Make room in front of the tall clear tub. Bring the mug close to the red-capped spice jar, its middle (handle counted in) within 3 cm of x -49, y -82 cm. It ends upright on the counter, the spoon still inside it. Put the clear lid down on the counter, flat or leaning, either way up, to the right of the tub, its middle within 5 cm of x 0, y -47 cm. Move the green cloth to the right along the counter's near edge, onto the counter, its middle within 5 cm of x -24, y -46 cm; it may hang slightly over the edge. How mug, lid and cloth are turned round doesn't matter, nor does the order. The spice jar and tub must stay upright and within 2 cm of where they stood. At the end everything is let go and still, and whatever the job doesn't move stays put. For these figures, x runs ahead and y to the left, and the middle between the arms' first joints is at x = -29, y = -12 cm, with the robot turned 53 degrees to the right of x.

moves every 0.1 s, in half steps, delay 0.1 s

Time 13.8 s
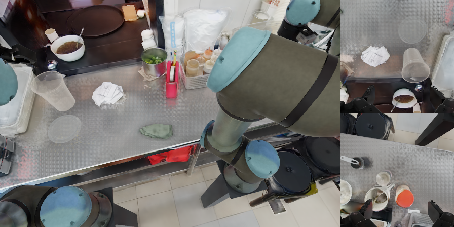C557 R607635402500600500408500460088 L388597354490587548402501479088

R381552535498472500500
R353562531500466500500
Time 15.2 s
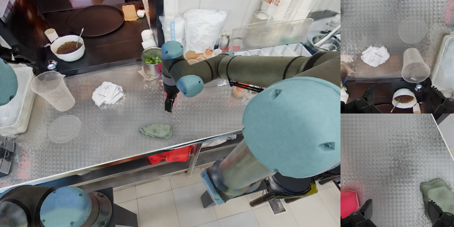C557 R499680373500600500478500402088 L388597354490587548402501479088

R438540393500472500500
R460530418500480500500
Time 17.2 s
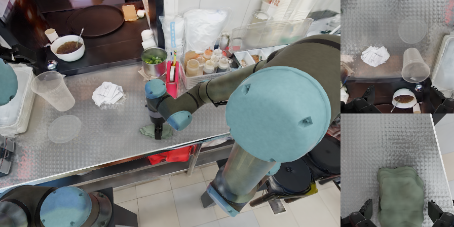C557 R486701353500600500496500400088 L388597354490587548402501479088

R500514498
R500514498
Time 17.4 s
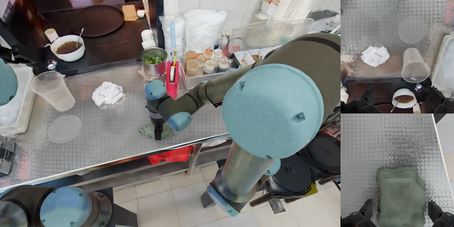C557 R486703353500600500496500400088 L388597354490587548402501479088

R500510498
R500504498500498500460
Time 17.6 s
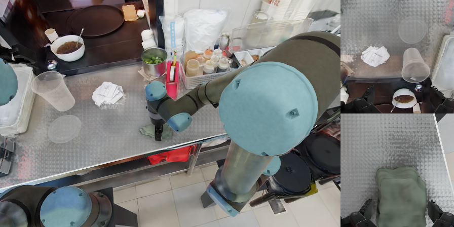C557 R486704353500600500496500400088 L388597354490587548402501479088

R500502498500498500460
R500502498500498500460
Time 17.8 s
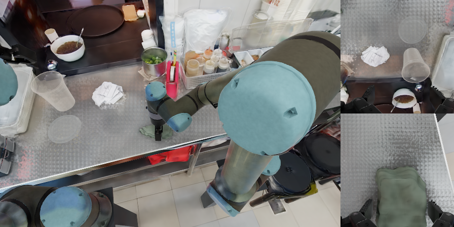C557 R486704353500600500497500400083 L388597354490587548402501479088

R500500498500500500460
R500500498500500500460
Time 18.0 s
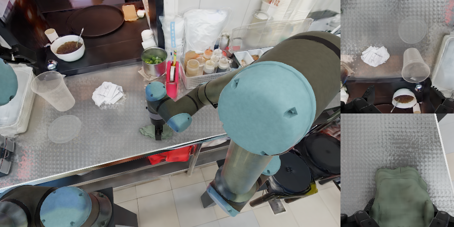C557 R486704353500600500497500400079 L388597354490587548402501479088

R500500498500500500460
hold
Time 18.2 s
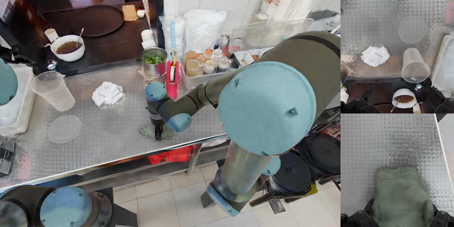C557 R486704353500600500497500400079 L388597354490587548402501479088

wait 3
R500472500
R500446500
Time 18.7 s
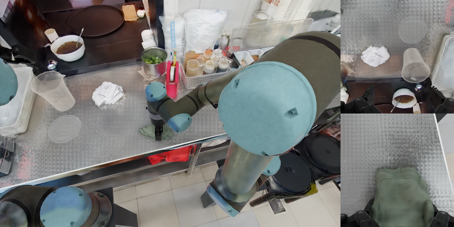C557 R486704353500600500497500400079 L388597354490587548402501479088

R497424504
R497424504
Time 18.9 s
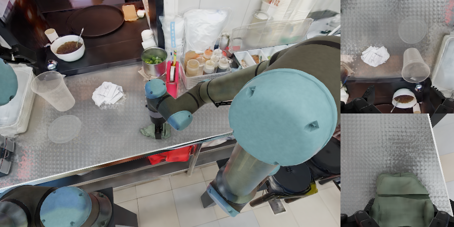C557 R486698353500600500497500400079 L388597354490587548402501479088

R497450504
R500478502
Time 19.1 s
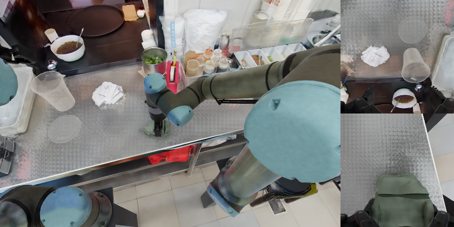C557 R486692353500600500497500400079 L388597354490587548402501479088

hold
hold
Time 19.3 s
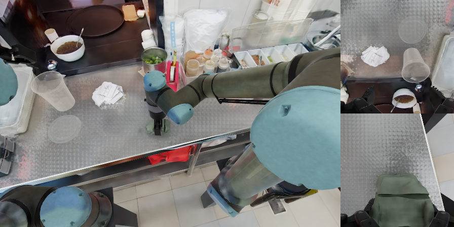C557 R486690353500600500497500400079 L388597354490587548402501479088

hold
hold
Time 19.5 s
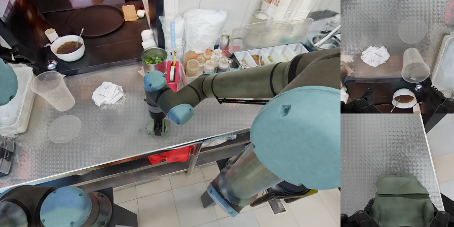C557 R486690353500600500497500400079 L388597354490587548402501479088

hold
hold
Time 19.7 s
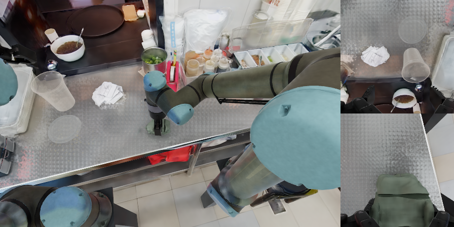C557 R486690353500600500497500400079 L388597354490587548402501479088

hold
R511500508
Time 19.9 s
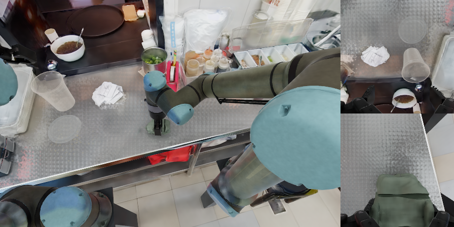C557 R486690353500600500497500400079 L388597354490587548402501479088

R542506525
R585512544500502500490
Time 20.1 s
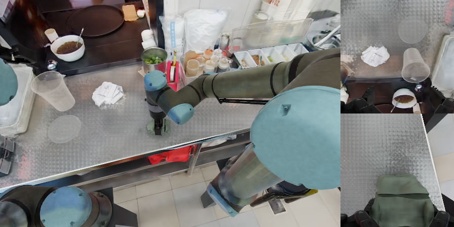C557 R488691354500600500497500400079 L388597354490587548402501479088

R622520552
R643522550500504500490
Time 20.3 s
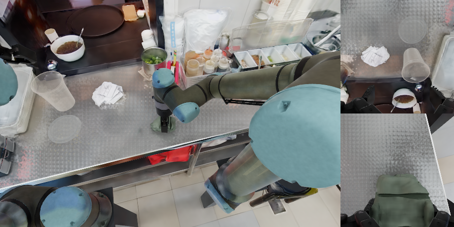C557 R496692358500600500496500400079 L388597354490587548402501479088

R646526536500504500490
R632524523
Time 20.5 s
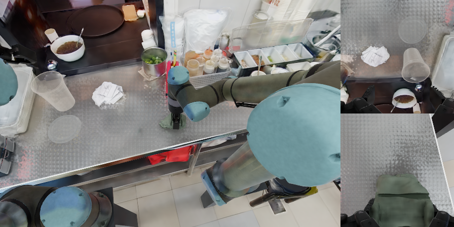C557 R510694362500600500495500400079 L388597354490587548402501479088

R604522509500504500490
R567514503
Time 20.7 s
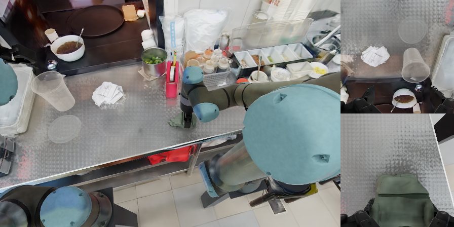C557 R521696364500600500494500400079 L388597354490587548402501479088

R531508500
R508502500
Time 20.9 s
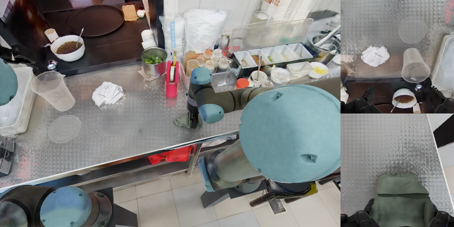C557 R527697365500600500493500400079 L388597354490587548402501479088

hold
hold
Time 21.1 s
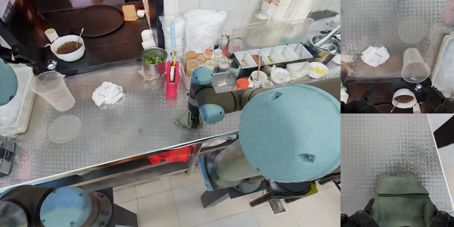C557 R527698365500600500493500400079 L388597354490587548402501479088

hold
R500514498
R499524496
R499534496
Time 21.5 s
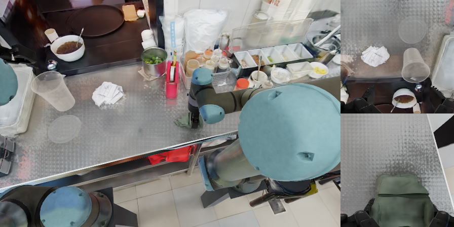C557 R527699365500600500493500400079 L388597354490587548402501479088

R498522498
R500516500
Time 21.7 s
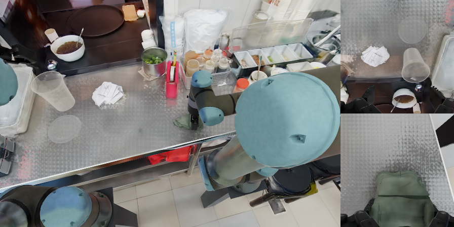C557 R527701364500600500493500400079 L388597354490587548402501479088

R500508500
R500508498498500500514
